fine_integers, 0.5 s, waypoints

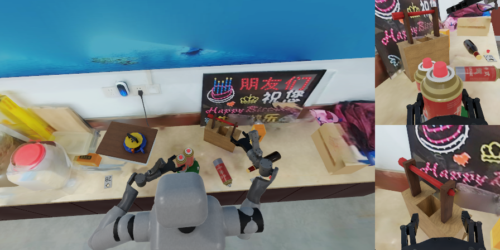R 468 -318 273, 92 29 -28, 30 -95 0, 72. L 375 26 159, 44 -89 -8, -90 -44 -1, 64. Camera -85 -13 1249, 55 -1 -83, -5 -100 -2
46797,-31762,27322,-23484,-3562,-17595,7240,37503,2608,15859,16097,-10127,14887,6378

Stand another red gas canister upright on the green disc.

46797,-31762,27322,-23484,-3562,-17595,7240,37386,2654,13478,16149,-10100,14783,2305
